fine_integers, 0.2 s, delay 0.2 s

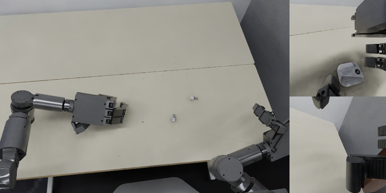R 358 -436 122, 94 -2 -35, 14 94 31, 124, tips -61 -28 152, -103 -169 146, -79 -190 142, -6 -90 64. L 478 148 37, 47 2 -88, 15 -99 6, 75, tips -59 71 137, -72 152 129, -51 180 130, -11 105 33. Camera 58 47 887, 48 -6 -88, -12 -99 0
35800,-43614,12168,3482,19025,2104,12400,-6054,-2833,15189,-10275,-16948,14590,-7865,-19025,14209,-570,-9005,6373,47759,14789,3726,30169,2491,7540,7488,-5914,7055,13729,-7233,15225,12922,-5102,17956,12991,-1111,10487,3250

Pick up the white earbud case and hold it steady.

35807,-43590,12172,3479,19025,2095,12400,-6048,-2833,15187,-10282,-16958,14587,-7865,-19025,14208,-571,-9004,6370,47730,14799,3309,30163,2581,7569,7714,-5904,7055,13726,-7215,15189,12916,-5082,17918,12992,-1116,10488,3234
